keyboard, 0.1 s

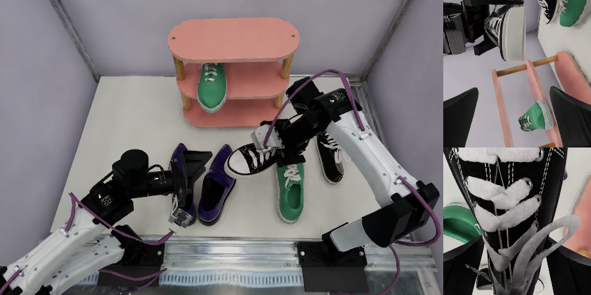R 140 706 399, -55 84 -1, -33 -20 92, 74. L -57 656 334, 95 24 21, -25 97 6, 88. Camera 947, -2 86 51, 100 2 0

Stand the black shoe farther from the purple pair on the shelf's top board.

R> x41 L> d1 w1
